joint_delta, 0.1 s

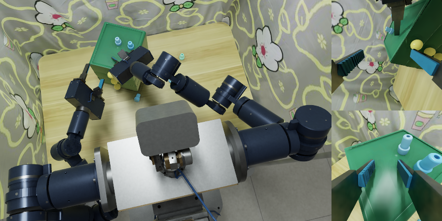R joints 151 -116 -128 -67 4 76 22, 489 109 247, 70 40 -59, 49 -87 0, 43. L joints 100 109 79 128 -33 -55 -66, 410 210 284, 91 -33 -25, -35 -29 -89, 92. Camera -36 22 1227, 25 -5 -97, -21 -98 0

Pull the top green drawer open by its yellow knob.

R500500500500500500500499 L525496515471456545481499
